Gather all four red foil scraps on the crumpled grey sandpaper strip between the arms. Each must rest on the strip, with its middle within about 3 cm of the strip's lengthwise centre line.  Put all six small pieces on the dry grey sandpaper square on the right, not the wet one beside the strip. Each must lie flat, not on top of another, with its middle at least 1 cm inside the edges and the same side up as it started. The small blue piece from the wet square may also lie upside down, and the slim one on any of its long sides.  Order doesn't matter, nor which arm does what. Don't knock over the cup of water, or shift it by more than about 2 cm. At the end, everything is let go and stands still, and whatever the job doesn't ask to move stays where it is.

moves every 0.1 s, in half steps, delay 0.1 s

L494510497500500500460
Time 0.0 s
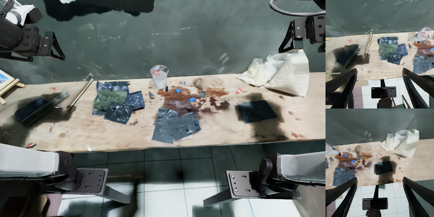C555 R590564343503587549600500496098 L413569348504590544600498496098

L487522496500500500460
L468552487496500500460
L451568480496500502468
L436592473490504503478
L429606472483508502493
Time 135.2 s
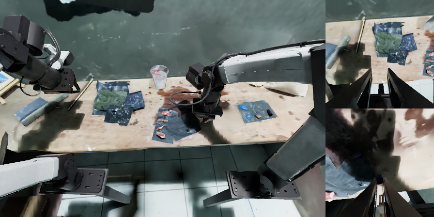C555 R543633334500600499597500478015 L421597342501592540600500496034

R653454546501562502500
R652468545500562500500
R653472546503562501500
R649472553504562500500
R651476556503562501500
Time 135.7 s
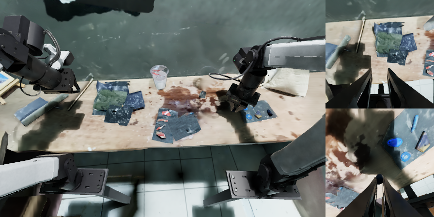C555 R576629343500600499576500435015 L421597342501592540600500496034

R646486555500558500500
R641492550500556500500
R619498542500540500500
R602504535500528500500
R569512525500514500500
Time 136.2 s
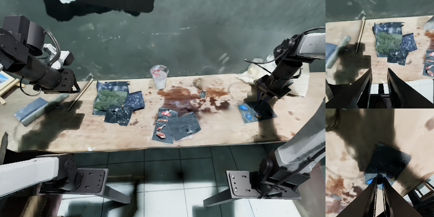C555 R603631352500600499551500414015 L421597342501592540600500496034

R547516521
R525510518
R519502524
R516496526508500498500
R515494524506500499500
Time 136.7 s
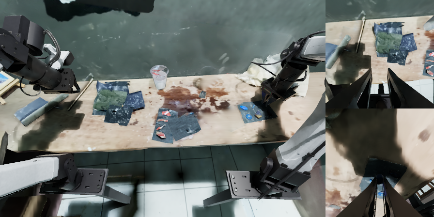C555 R607635351499600497549498413015 L421597342501592540600500496034

R516492521506502499500
R515492519506502499500
R516490521506502499500
R514490522506502499500
R510492519506502499500
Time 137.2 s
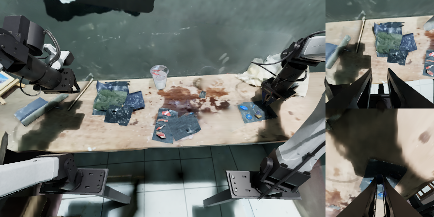C555 R608635352499600498549498413015 L421597342501592540600500496034

R506494512
R501506506
R500518504
R499524503
R498528501
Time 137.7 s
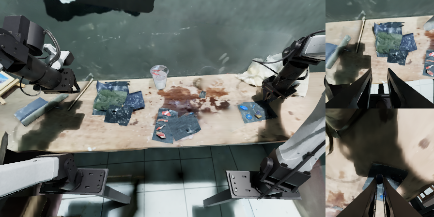C555 R609635355500600500549500413015 L421597342501592540600500496034

R495524496
R493524490
R493520486
R492518484
R492516484
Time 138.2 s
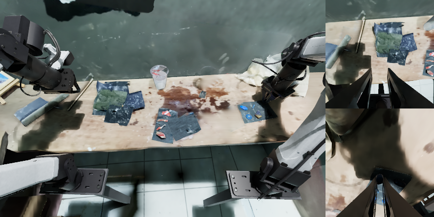C555 R610636356501600502549501413015 L421597342501592540600500496034

R492516484
R490516485495500503500
R491514487
R494508492
R496502497
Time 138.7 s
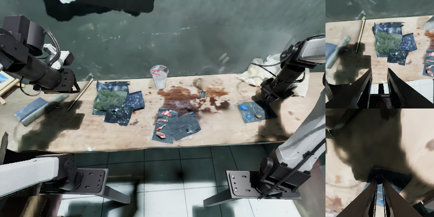C555 R609638354500600499549500413015 L421597342501592540600500496034

hold
hold
hold
R498500501500500500515
R497500499500500500515
R497500499500500500510
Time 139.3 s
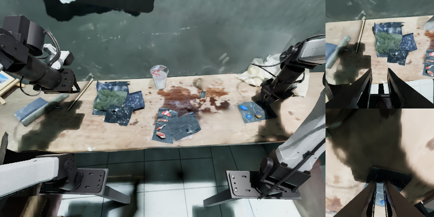C555 R609639354500600499549500413029 L421597342501592540600500496034

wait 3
R500488500
R500478500
R487452489507492496500
R475426479511482492500
R453396457523464479500
R435376446532448470500
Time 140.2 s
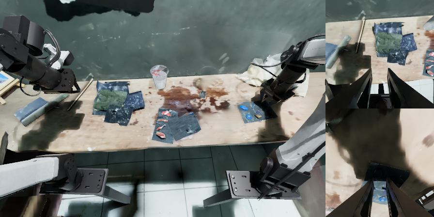C555 R606633351502600504553502415029 L421597342501592540600500496034

R434384442532444463500
R448398453531446459500
R464426462522460464500
R473444466512470471500
R486458473505484479500
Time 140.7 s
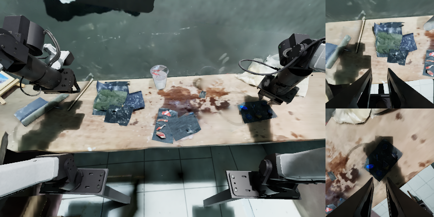C555 R592615341515596525577505437029 L421597342501592540600500496034

R492468477502492486500
R499476480499498489500
R502478483500500491500
R504480487503500492500
R504480491503500494500
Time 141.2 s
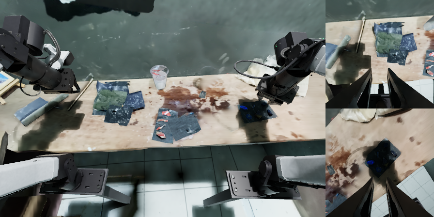C555 R590613339518595525580501440029 L421597342501592540600500496034

R503480494505500493500
R503482494503500494500
R503482494503500494500
R503484494
R503490496
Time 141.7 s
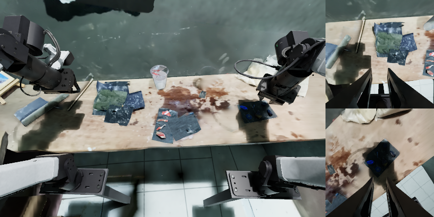C555 R591612338519595526580500440029 L421597342501592540600500496034

R502494499
hold
hold
R500498504
R500498504
R500498504
R500498504
R500498504
R500498504
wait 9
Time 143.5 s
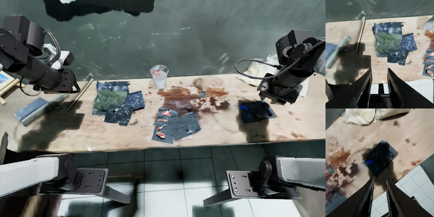C555 R591611338521594526580499440029 L421597342501592540600500496034

hold
hold
hold
hold
hold
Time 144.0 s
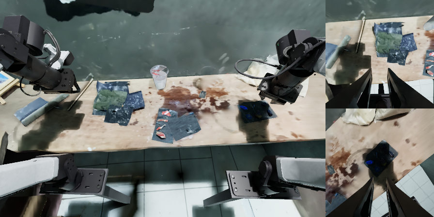C555 R591611338521594526580499440029 L421597342501592540600500496034

done
